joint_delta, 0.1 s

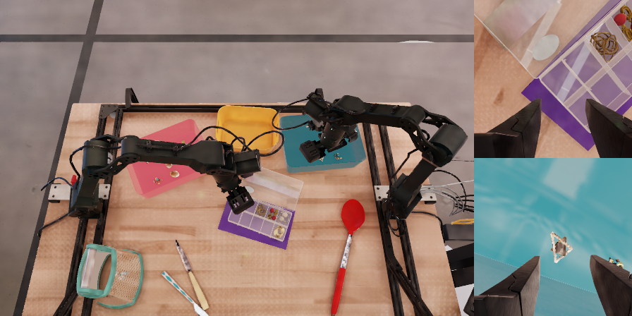R joints -43 97 56 -50 -1 18, 183 -265 45, -3 0 -100, 48 -88 -1, 35. L joints 7 119 91 -50 4 -22, 38 20 83, -3 -23 -97, -88 -45 14, 32. Camera -294 14 1052, 41 0 -91, 0 -100 0

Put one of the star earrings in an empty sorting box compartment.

R500500500500500500499 L568424417474499757499
